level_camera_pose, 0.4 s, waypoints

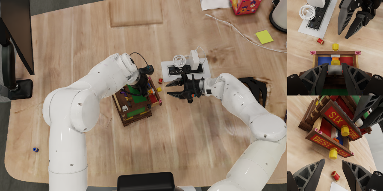R 109 1085 514, -85 49 17, -28 -70 65, 33. L 3 1024 498, 39 91 16, 38 0 -93, 25. Camera 1169, -1 91 40, 100 1 0
R527771378415549517472430565033 L501756375539591516538500407025

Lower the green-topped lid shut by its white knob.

R527771378415549517472430565034 L501756375539591516538500407038
